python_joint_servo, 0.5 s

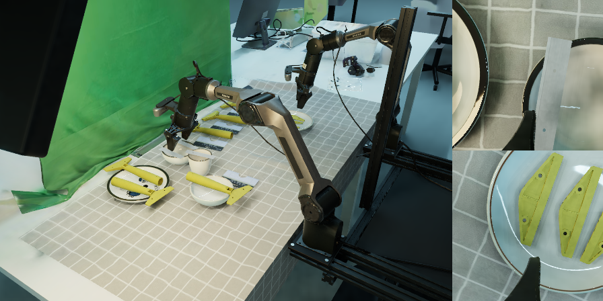R joints 1 92 -62 4 51 -29, 320 -264 102, 15 11 -98, 46 -89 -3, 73. L joints -10 128 -117 6 64 -16, 524 221 91, 32 1 -95, 8 -100 2, 73. Camera -250 1087 746, 48 -71 -52, -83 -56 0
right.servo_j([0.012, 1.612, -1.080, 0.067, 0.886, -0.507])
right.gripper.move(0.073)
left.servo_j([-0.174, 2.239, -2.045, 0.096, 1.119, -0.284])
left.gripper.move(0.073)

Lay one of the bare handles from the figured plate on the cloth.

right.servo_j([-0.077, 1.354, -0.825, 0.109, 0.837, -0.646])
right.gripper.move(0.072)
left.servo_j([-0.003, 2.249, -2.078, 0.033, 1.094, -0.083])
left.gripper.move(0.072)
